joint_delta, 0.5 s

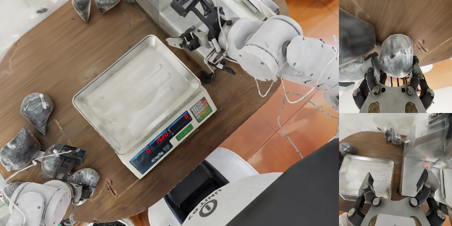R joints -66 -40 80 -136 -50 30 75, 457 -243 297, 82 12 -56, 17 -99 3, 120. L joints 33 -31 -17 -108 27 -6 -72, 346 262 48, 4 -4 -100, -80 -60 -1, 81. Camera 225 -1 875, 14 -12 -98, -65 -76 0

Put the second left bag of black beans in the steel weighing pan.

L480513486473474504470458
